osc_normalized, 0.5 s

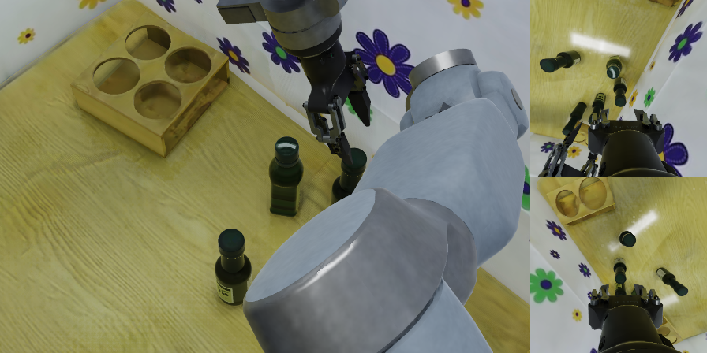R 587 -160 180, 13 22 -97, -87 50 0, 62. L 642 -63 180, 13 -36 -93, 94 34 0, 61. Camera 123 -395 1065, 39 36 -85, 68 -73 0

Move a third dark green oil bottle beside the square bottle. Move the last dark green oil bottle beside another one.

[0.000, -0.002, -0.174, 0.004, 0.001, -0.001, -0.21, -0.011, 0.000, -0.178, 0.002, 0.004, -0.001, -0.21]
